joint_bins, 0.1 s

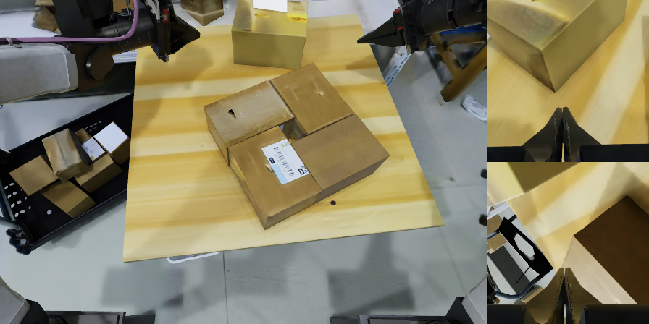R joints -5 127 112 -43 -37 52, 523 -233 147, 48 56 -68, -51 -45 -73, 0. L joints -11 115 77 24 42 15, 521 100 159, 57 -80 -19, -82 -57 -7, 0. Camera 57 -1 548, 44 1 -90, 1 -100 0

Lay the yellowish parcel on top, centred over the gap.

129 130 129 136 130 135 0 127 135 134 135 126 124 1
